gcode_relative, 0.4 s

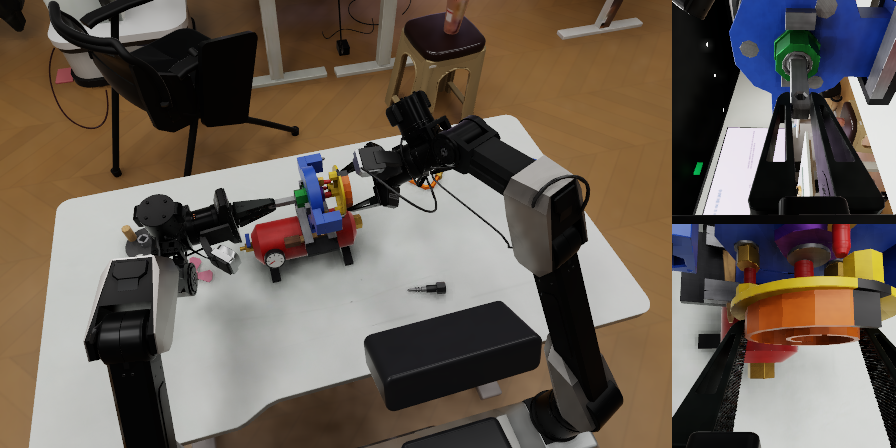R 437 -56 170, 25 75 -61, 94 -3 34, 65. L 441 95 171, 6 -100 3, 1 -3 -100, 11. Camera -51 109 805, 55 -16 -82, -27 -96 0

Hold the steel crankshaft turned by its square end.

T1 G91 G1 X-0.3 Y-6.3 Z0.3 A0.3 B-0.2 C0.3 S24.1
T2 G91 G1 X0.0 Y0.1 Z-0.3 A0.0 B0.0 C0.0 S0.0
